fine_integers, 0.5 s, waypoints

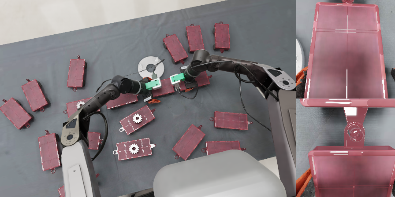R 505 -187 34, 2 9 -100, 100 -2 2, 75. L 501 -31 28, -3 -64 -77, -100 3 2, 98. Camera 214 82 923, 28 -8 -96, -26 -97 0
50549,-18719,3387,-22056,-21621,-1183,7468,50093,-3080,2776,17892,-18341,6259,9775

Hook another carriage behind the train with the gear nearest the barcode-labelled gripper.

50381,-24754,3297,-22047,-21683,-1174,6150,48402,-164,9744,18211,-18267,6429,9835
